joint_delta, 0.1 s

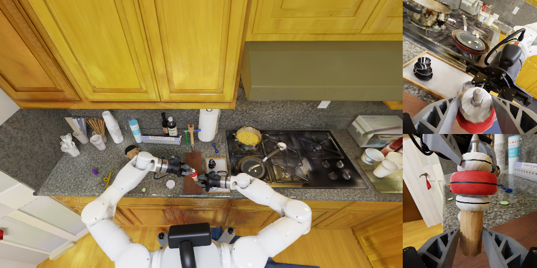R joints 0 -25 -25 -103 83 -8 34, 441 -28 107, 28 92 -26, 92 -33 -21, 23. L joints 4 -39 -2 -82 -80 33 -56, 465 -2 171, -3 -91 -41, -91 -14 39, 35. Camera -87 -37 1111, 67 -4 -74, -6 -100 -1

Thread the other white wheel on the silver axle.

R499500500501500499500477 L501496502503503499500465
